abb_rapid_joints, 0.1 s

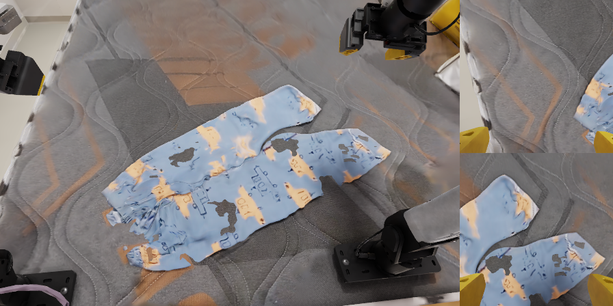R joints 5 87 93 -73 6 16, 340 -335 262, 41 -6 -91, -19 -98 -2, 76. L joints -5 75 82 -73 6 10, 282 310 257, 40 -13 -91, -28 -96 2, 75. Camera -97 4 572, 56 -10 -82, -10 -99 5
T_ROB_R: MoveAbsJ [5.1,87.1,93.2,-72.5,6.0,15.5], vmax, fine, tool0;
T_ROB_R: g_MoveTo 75.9;
T_ROB_L: MoveAbsJ [-5.2,74.6,81.8,-73.1,5.6,9.9], vmax, fine, tool0;
T_ROB_L: g_MoveTo 75.3;

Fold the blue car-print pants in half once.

T_ROB_R: MoveAbsJ [8.4,91.8,94.6,-70.4,10.7,25.3], vmax, fine, tool0;
T_ROB_R: g_MoveTo 70.6;
T_ROB_L: MoveAbsJ [-9.1,73.8,78.3,-69.8,5.2,9.3], vmax, fine, tool0;
T_ROB_L: g_MoveTo 70.2;
